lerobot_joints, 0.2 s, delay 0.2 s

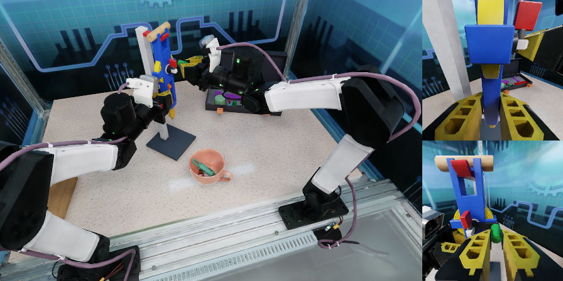R joints 32 86 54 37 -16 1, 381 -17 327, 67 74 7, 74 -67 0, 16. L joints -31 81 37 45 8 -1, 361 57 261, 77 -64 0, -64 -77 -1, 22. Camera -225 73 694, 64 -17 -75, -26 -96 0
{"right_j1.pos": 32.0, "right_j2.pos": 86.0, "right_j3.pos": 53.8, "right_j4.pos": 36.5, "right_j5.pos": -15.9, "right_j6.pos": 1.0, "right_grip.pos": 17, "left_j1.pos": -31.0, "left_j2.pos": 81.2, "left_j3.pos": 36.7, "left_j4.pos": 45.1, "left_j5.pos": 8.4, "left_j6.pos": -0.5, "left_grip.pos": 24}

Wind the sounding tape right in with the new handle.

{"right_j1.pos": 32.0, "right_j2.pos": 85.7, "right_j3.pos": 53.8, "right_j4.pos": 34.2, "right_j5.pos": -16.4, "right_j6.pos": 0.7, "right_grip.pos": 0, "left_j1.pos": -30.5, "left_j2.pos": 81.3, "left_j3.pos": 36.9, "left_j4.pos": 44.7, "left_j5.pos": 9.4, "left_j6.pos": -0.4, "left_grip.pos": 0}
